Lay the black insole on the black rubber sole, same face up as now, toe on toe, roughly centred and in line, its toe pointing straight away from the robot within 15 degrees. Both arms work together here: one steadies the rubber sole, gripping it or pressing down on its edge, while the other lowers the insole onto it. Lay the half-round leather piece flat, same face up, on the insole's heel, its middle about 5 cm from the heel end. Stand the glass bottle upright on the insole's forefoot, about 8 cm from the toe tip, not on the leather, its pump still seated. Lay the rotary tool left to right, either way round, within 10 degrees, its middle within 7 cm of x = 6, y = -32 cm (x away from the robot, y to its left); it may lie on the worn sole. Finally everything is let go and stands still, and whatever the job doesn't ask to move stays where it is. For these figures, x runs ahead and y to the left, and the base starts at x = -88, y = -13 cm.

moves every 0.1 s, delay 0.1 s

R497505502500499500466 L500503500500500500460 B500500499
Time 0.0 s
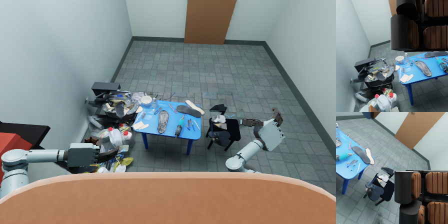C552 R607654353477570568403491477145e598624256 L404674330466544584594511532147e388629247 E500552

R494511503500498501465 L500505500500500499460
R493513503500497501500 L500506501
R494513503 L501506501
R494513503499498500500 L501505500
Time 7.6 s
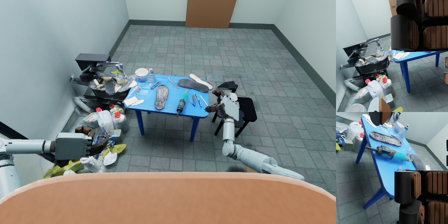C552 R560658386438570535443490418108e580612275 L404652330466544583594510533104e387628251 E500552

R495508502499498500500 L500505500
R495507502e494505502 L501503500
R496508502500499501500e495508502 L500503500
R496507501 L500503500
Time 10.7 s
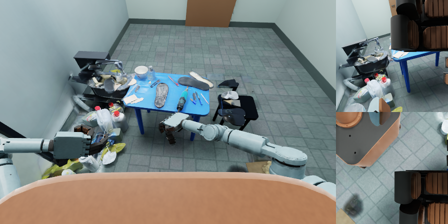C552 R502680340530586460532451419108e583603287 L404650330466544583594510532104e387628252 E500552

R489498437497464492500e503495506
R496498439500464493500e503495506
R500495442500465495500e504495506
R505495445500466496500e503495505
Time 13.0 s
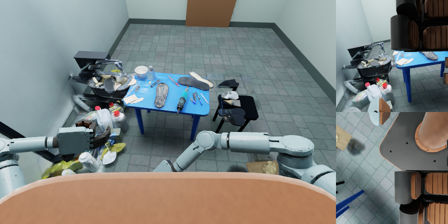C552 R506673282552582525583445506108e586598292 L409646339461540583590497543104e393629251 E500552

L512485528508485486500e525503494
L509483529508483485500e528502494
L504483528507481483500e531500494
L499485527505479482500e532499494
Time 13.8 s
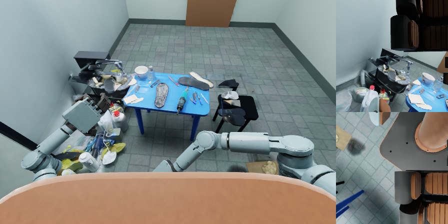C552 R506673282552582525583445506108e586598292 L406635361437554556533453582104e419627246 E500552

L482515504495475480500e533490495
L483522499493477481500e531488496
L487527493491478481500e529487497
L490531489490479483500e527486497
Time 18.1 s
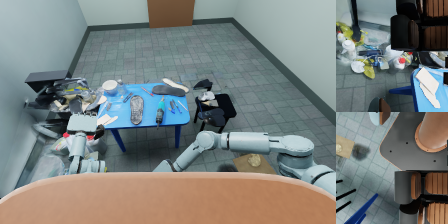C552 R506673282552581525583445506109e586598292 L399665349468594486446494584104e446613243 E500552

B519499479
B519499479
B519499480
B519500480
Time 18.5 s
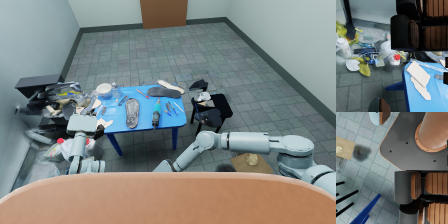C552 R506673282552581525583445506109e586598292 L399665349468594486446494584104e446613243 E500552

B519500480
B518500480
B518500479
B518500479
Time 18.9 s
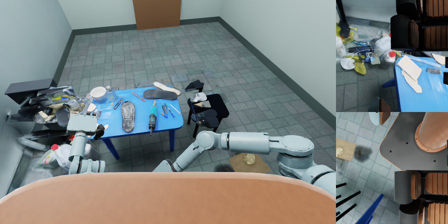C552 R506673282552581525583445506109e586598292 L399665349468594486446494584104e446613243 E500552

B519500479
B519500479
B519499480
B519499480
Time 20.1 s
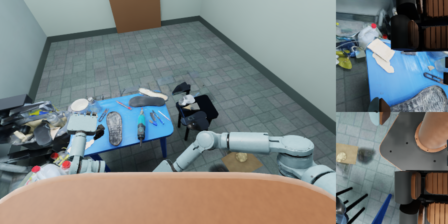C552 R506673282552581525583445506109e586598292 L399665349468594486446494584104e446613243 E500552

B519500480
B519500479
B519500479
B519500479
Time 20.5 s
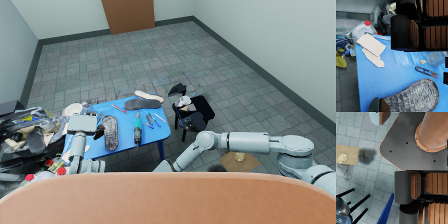C552 R506673282552581525583445506109e586598292 L399665349468594486446494584104e446613243 E500552

B519500479
B519500480
B519500480
B519500480
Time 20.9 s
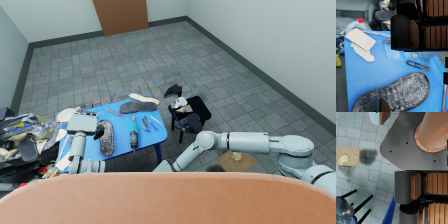C552 R506673282552581525583445506109e586598292 L399665349468594486446494584104e446613243 E500552

B519500479
B519500479
B519500479
B519500479
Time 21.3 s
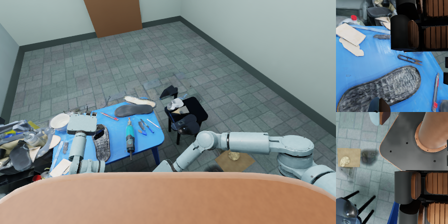C552 R506673282552581525583445506109e586598292 L399665349468594486446494584104e446613243 E500552

B519500480
B519500480
B519500479
B519500479
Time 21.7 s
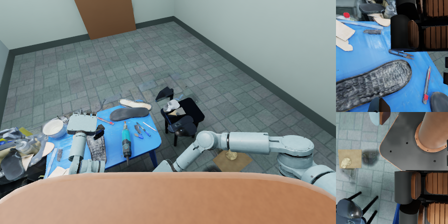C552 R506673282552581525583445506109e586598291 L399665349468594486446494584104e446613243 E500552

B519500479
B519500479
B519500480
B519500480
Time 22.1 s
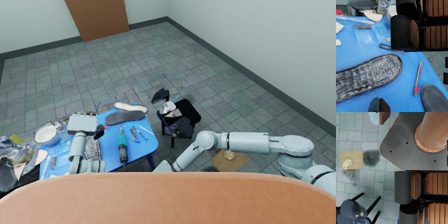C552 R506673282552581525583445506109e586598292 L399665349468594486446494584104e446613243 E500552

B519500480
B519500479
B519500479
B519500479
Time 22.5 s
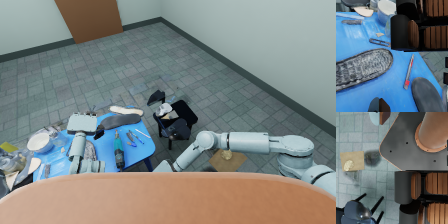C552 R506673282552581525583445506109e586598292 L399665349468594486446494584104e446613243 E500552

B519500479
B519500480
B519500480
B519500480
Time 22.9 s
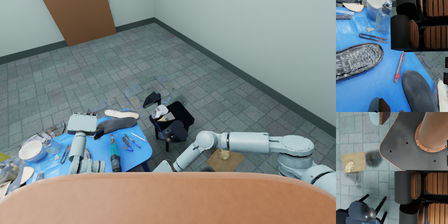C552 R506673282552581525583445506109e586598292 L399665349468594486446494584104e446613243 E500552

B519500479
B519500479
B519500479
B519500479
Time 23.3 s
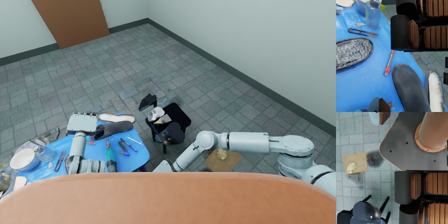C552 R506673282552581525583445506109e586598292 L399665349468594486446494584104e446613242 E500552

B519500480
B514500485
B509500491
hold
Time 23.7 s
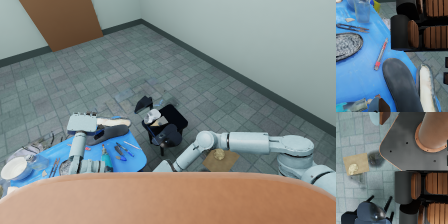C552 R506673282552581525583445506109e586598291 L399665349468594486446494584104e446613242 E500552

hold
hold
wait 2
L500501500500500500494
L500501500500500500494
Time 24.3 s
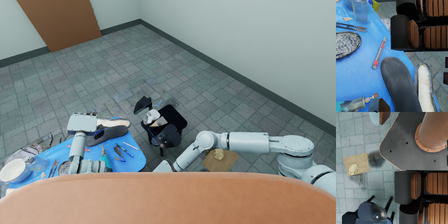C552 R506673282552581525583445506109e586598292 L399665349468594486446494584104e446613243 E500552

hold
hold
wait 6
L501503501e498502500
L503510504500502500500e495504503
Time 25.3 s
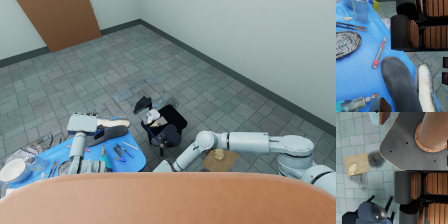C552 R506673282552581525583445506109e586598292 L399666349468594486446495584100e445614243 E500552

L506519509500504499500e491507508
L505525512501504499500e487508512
L503530512501504499500e485509515
L499531512e483509518
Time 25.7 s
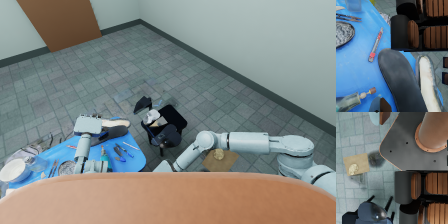C552 R506673282552581525583445506109e586598292 L402677353469594488452495587100e441616248 E500552

L494531511e482508520
L491530509500499500500e482506520
L487525507501497501500e483505519
L487521504500497500500e485503517
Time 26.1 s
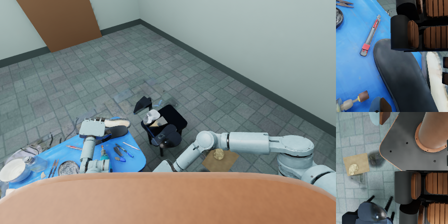C552 R506673282552581525583445506109e586598292 L398689357468594488450494587100e434619255 E500552

L490516501499498499500e489502512
L493508501e493501507
L497503501e497501503
hold
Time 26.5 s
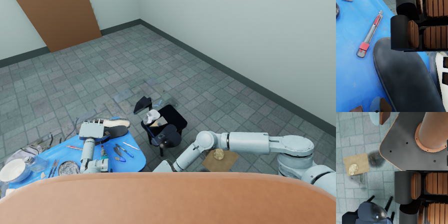C552 R506673282552581525583445506109e586598292 L395694357468594487449494586100e430620259 E500552

hold
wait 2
L500505501e498500505
L501515501e491500512
L501520499e486501515
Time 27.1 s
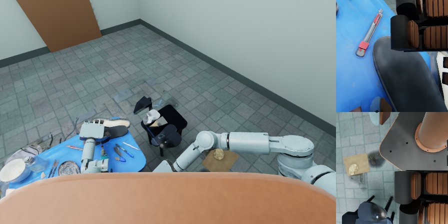C552 R506673282552581525583445506109e586598292 L395697357468594487449494586100e429620261 E500552

L499515499e488500512
L499507499e494500506
L499502499
L497502498
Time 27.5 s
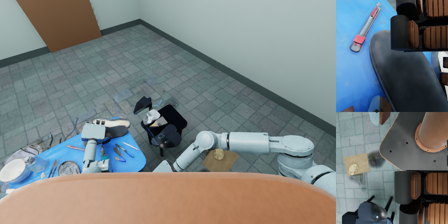C552 R506673282552581525583445506109e586598292 L395698359468594490449492586097e426620265 E500552

hold
L500502498
L500502499
L500502499
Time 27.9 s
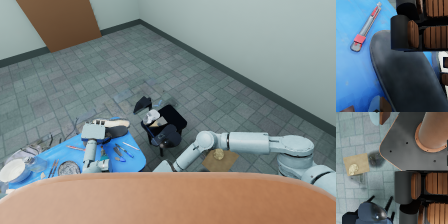C552 R506673282552581525583445506109e586598292 L395698359468594489449493586098e426620265 E500552

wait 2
L500501499
hold
L500502498
L500502498
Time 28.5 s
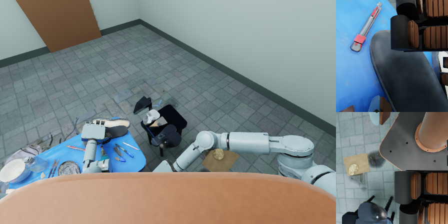C552 R506673282552581525583445506109e586598292 L395698358468594489449493586098e426620265 E500552

L500502499
L500502499
hold
L500503499e498500502
L500507499e494500506
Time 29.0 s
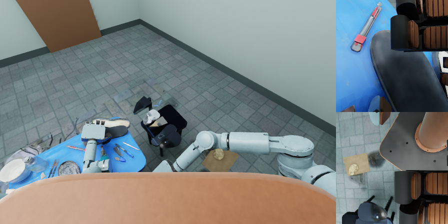C552 R506673282552581525583445506109e586598292 L395698359468594489449492586098e426620265 E500552

L499507500e493500507
L499505499e496500504
L500504498
L500504499
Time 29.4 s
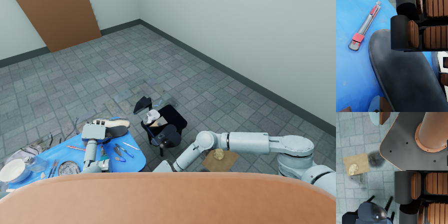C552 R506673282552581525583445506109e586598292 L395699359468594490449492586097e425619267 E500552

L500504498
L500504498
L500504498
L500504498
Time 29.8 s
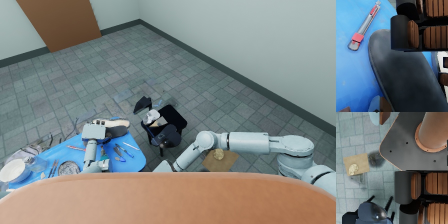C552 R506673282552581525583445506109e586598292 L395699359468594490449492586096e424619267 E500552

L500503498
L500504498
L500504498
L500504498
L500504498
L500504498
L500503498
L500504497
L500504497
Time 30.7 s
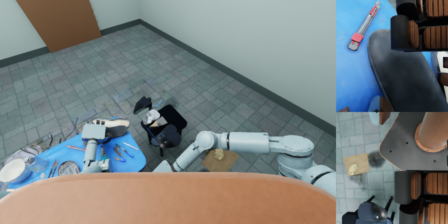C552 R506673282552581525583445506109e586598292 L395699359468594490449492586096e425619267 E500552

L500504498
L500503498499500500471
L500503498499500500471
L498504496e495500505
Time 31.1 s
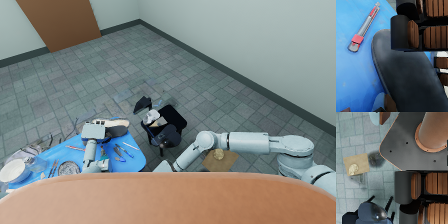C552 R506673282552581525583445506109e586598291 L395699359467594490449491586075e425619266 E500552

L500501498
L501503497e496501502
L500503498e495501502
L500499499e503501497
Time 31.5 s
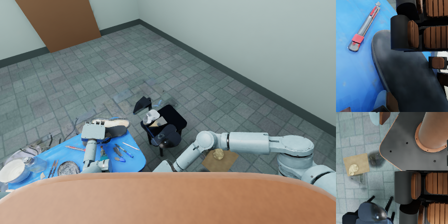C552 R506673282552581525583445506109e586598292 L395699359467594490449492586072e426619266 E500552

L500494501e506500495
L499491500
L499488499
L499487499
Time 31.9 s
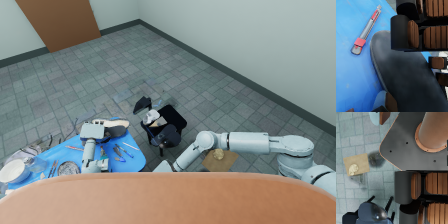C552 R506673282552581525583445506109e586598292 L394696358468594488449494585072e429619263 E500552

L500487500
L501487500
L500487499
L500487499
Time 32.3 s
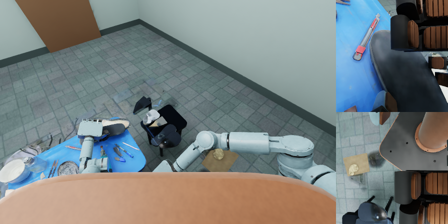C552 R506673282552581525583445506109e586598292 L394690358468594488448494585072e432619260 E500552

L499493500
hold
hold
hold
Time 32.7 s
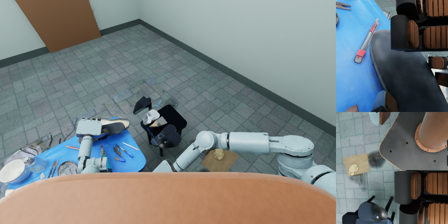C552 R506673282552581525583445506109e586598292 L394688358468594488449493585072e433619258 E500552

hold
L500497501501501501500e500501499
L501487505505505503500e498503496
L504476510508510505500e494506492
L511469512510515506500e491508488
L523466509511520506500e489510485
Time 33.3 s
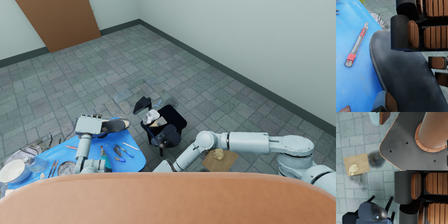C552 R506673282552581525583445506109e586598292 L397678362462593504462481591072e431621254 E500552

L537469501510526507500e487510482
L550476490507531507500e486510480
L559488476501534506500e485510479
L564501461496536505500e485509478
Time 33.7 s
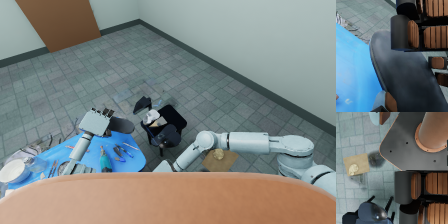C552 R506673282552581525583445506109e586598292 L419667358465588531508470595072e425625247 E500552

L559513448492535505500e485507479
L550521439487532505500e486506480
L538524436485528506500e487505481
L525523441486522506500e489503484
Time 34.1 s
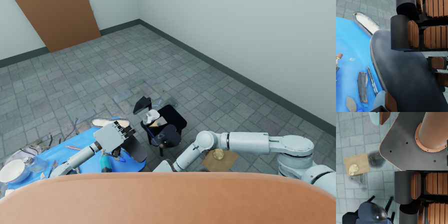C552 R506673282552581525583445506109e586598292 L442674332475592530555489582072e420627239 E500552

L514519453489516505500e492502489
L506512472493509503500e496501494
L502504491498503501500e498501498
hold
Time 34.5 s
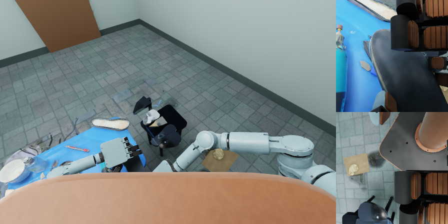C552 R506673282552581525583445506109e586598292 L446680319474594523568501573072e417628235 E500552

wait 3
B501505500
B501510500
B500515500
B499518500
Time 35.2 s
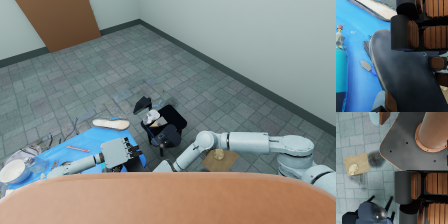C552 R506673282552581525583445506109e586598291 L446680319474594523568501573072e417628235 E500552

B499519500
B499519500
B499519500
B499519500
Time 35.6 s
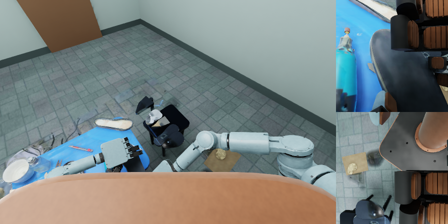C552 R506673282552581525583445506109e586598292 L446680319474594523568501573072e417628235 E500552

B499519500
B499519500
B498519500
B498519500
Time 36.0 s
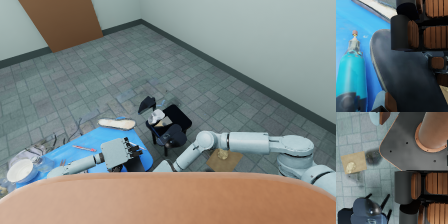C552 R506673282552581525583445506109e586598292 L446680319474594523568501573072e417628235 E500552

B498519500
B499520500
B499520500
B499520500
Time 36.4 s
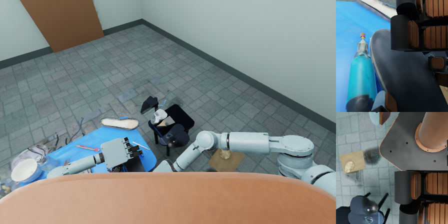C552 R506673282552581525583445506109e586598292 L446680319474594523568501573071e417628235 E500552

B499519500
B499519500
B499519500
B498519500
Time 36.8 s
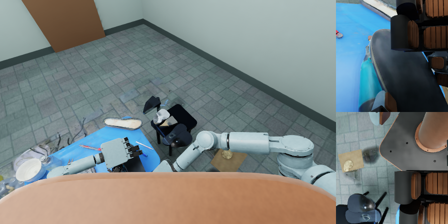C552 R506673282552581525583445506109e586598292 L446680319474594523568501573071e417628235 E500552

B498519500
B498519500
B499519500
B499519500
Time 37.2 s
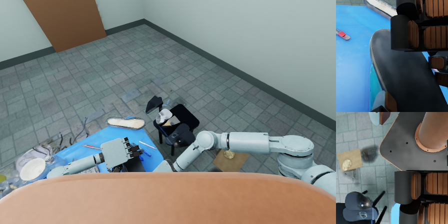C552 R506673282552581525583445506109e586598292 L446680319474594523568501573071e417628235 E500552

B499519500
B499519501
B499519500
B499519500
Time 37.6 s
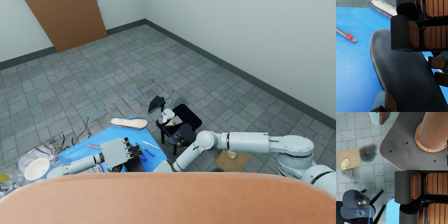C552 R506673282552581525583445506109e586598292 L446680319474594523568501573071e417628235 E500552

B498519500
B498519500
B498519500
B499519500
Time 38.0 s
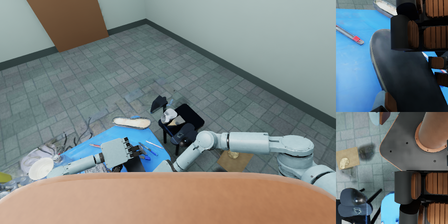C552 R506673282552581525583445506109e586598292 L446680319474594523568501573071e417628235 E500552

B499519500
B499519500
B499519500
B499519500
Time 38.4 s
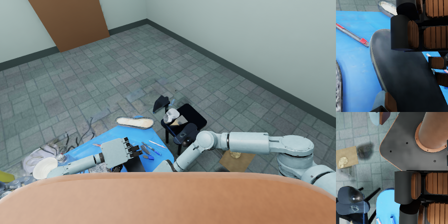C552 R506673282552581525583445506109e586598292 L446680319474594523568501573071e417628235 E500552

B499519500
B498519500
B498519500
B498520500
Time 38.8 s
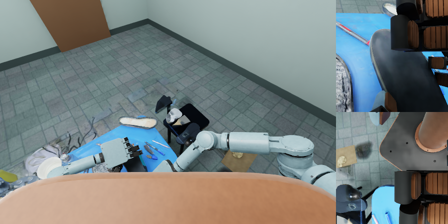C552 R506673282552581525583445506109e586598292 L446680319474594523568501573071e417628235 E500552

B499520500
B499520500
B499519500
B499519500
